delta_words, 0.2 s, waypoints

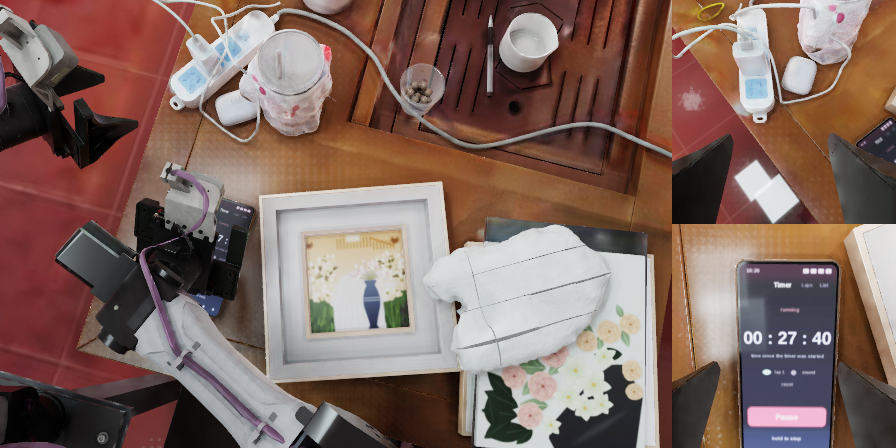R -179 800 124, 19 77 61, 96 1 -30, 87. L -266 661 279, 73 42 54, 60 -1 -80, 71. Camera 833, 0 98 19, 100 0 0

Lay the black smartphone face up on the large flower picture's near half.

R right 6 down 18 near 4 tipnear 2 tipright 1 L right 0 tipaway 0 close 1
